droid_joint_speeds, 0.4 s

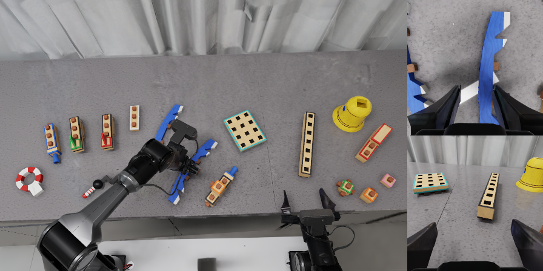R joints 4 1 1 -3 16 2, 187 -289 50, 97 0 -25, 2 -100 7, 99. L joints -38 92 -74 1 57 -7, 297 68 48, 25 -19 -95, -54 -84 2, 43. Camera -6 -8 888, 42 1 -91, -2 -100 -2

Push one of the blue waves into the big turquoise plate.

[0.00, 0.00, 0.00, 0.00, 0.00, 0.00, 0.00, -0.07, 0.10, -0.06, 0.02, 0.03, -0.03, 0.58]
